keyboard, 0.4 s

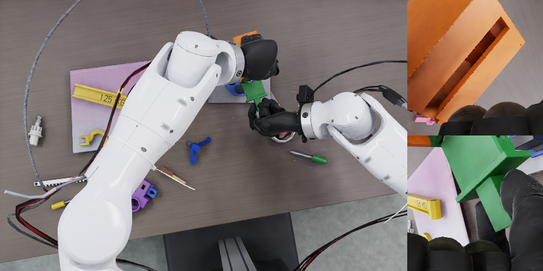R 129 1026 154, -15 90 41, 95 2 30, 13, tips 16 -130 191, 16 -157 187, -3 -123 118, 10 -123 107, 23 -120 99. L 102 917 244, -8 98 20, 95 1 31, 52, tips -35 109 200, -30 173 200, -27 122 116, -12 121 111, 6 120 104. Camera 1167, 0 100 8, 100 0 0

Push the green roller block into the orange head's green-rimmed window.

R> a2 w6 x13 L> x42
